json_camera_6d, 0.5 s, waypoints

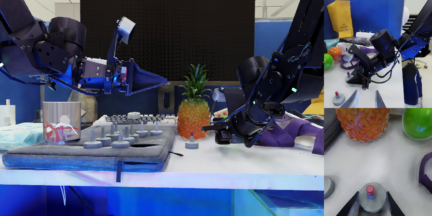R 151 79 569, -21 47 86, 97 -1 24, 32. L -4 -51 444, 98 8 19, 19 2 -98, 21. Camera 116, 0 -100 -3
{"right": {"position": [0.151, 0.079, 0.569], "rotation": [-0.118, -0.881, 0.458, 0.971, -0.005, 0.241], "gripper": 0.032}, "left": {"position": [-0.004, -0.051, 0.444], "rotation": [0.077, -0.997, -0.002, 0.194, 0.016, -0.981], "gripper": 0.021}}

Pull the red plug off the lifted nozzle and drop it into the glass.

{"right": {"position": [0.099, -0.005, 0.506], "rotation": [-0.366, -0.848, 0.384, 0.744, -0.019, 0.668], "gripper": 0.000}, "left": {"position": [-0.004, -0.051, 0.444], "rotation": [0.077, -0.997, -0.002, 0.192, 0.017, -0.981], "gripper": 0.022}}
